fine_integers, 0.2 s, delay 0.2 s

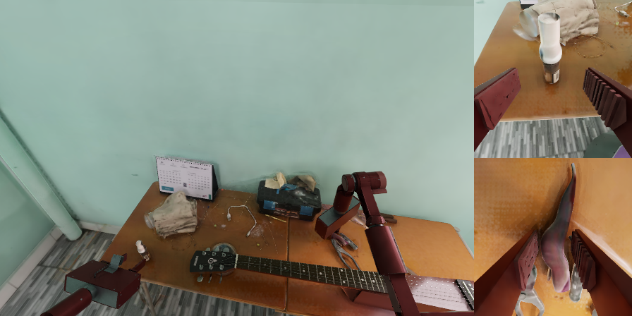R 568 -376 19, 7 -14 -99, 50 -85 16, 31. L 455 318 76, 77 -23 -60, -29 -96 0, 60. Base. Camera 102 1 781, 77 -3 -64, -3 -100 0
56788,-37625,1909,28832,7745,486,3088,45473,31784,7590,26656,-3853,13403,5972,0,0,0

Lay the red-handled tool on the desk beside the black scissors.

56685,-37614,1565,28817,7751,588,2567,45485,31768,7588,26636,-3850,13410,5964,0,0,3
